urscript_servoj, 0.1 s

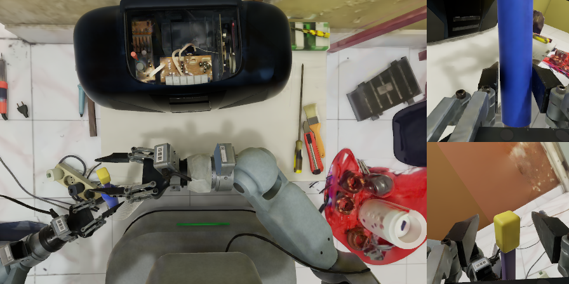R joints -70 71 -5 113 36 -22 -46, 230 191 461, 0 99 10, 88 5 -48, 56. L joints 120 -57 -47 -92 -44 -29 75, 135 227 274, 51 -85 -12, -81 -52 27, 29. Camera 297 4 874, -2 -5 -100, 0 -100 5
servoj([-1.2163, 1.2361, -0.0921, 1.9742, 0.6235, -0.3924, -0.8107]) # right
rq_move(115) # right
servoj([2.0986, -0.9991, -0.8232, -1.6056, -0.7624, -0.5102, 1.3017]) # left
rq_move(183) # left

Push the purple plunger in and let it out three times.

rq_move(215) # right
rq_move(255) # left
